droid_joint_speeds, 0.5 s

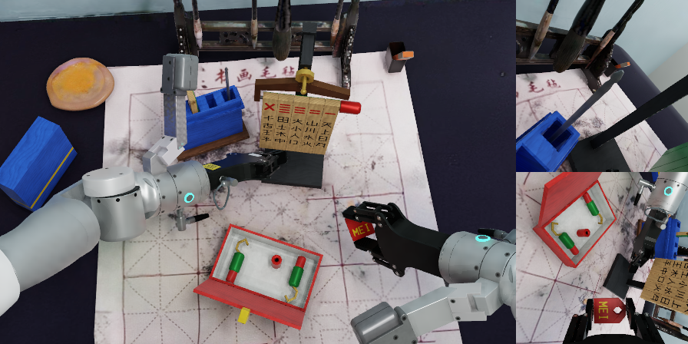R joints 86 64 -116 -126 0 22 14, 391 -89 118, 51 53 -68, 61 34 71, 39. L joints -70 31 110 -68 -116 4 -20, 534 -4 41, 39 -82 -42, -52 -57 64, 0. Camera 164 52 808, 41 -3 -91, -6 -100 0

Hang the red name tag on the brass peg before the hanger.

[-0.26, -0.23, 0.11, -0.16, -0.11, 0.71, -0.68, 1.00, 0.00, 0.00, 0.00, 0.00, 0.00, 0.00, 0.00, 1.00]
